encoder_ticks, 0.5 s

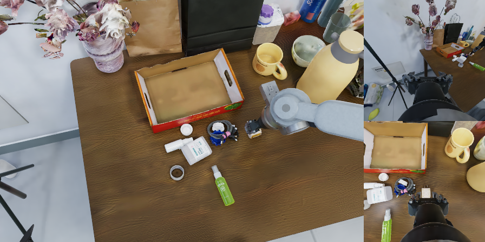R joints -9 38 -60 97 119 -34 50, 462 -236 27, 24 2 -97, 9 -100 0, 49. L joints 110 -68 -89 -115 -12 28 67, 309 457 217, 76 -30 -58, -39 -92 -3, 102. Camera 103 96 1047, 40 -10 -91, -24 -97 0
1945,2483,1360,3155,3405,1656,2622,49,3303,1276,1031,742,1907,2365,2812,102

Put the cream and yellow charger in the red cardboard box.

2006,2479,1294,3168,3438,1681,2618,28,3303,1276,1031,742,1907,2365,2812,102
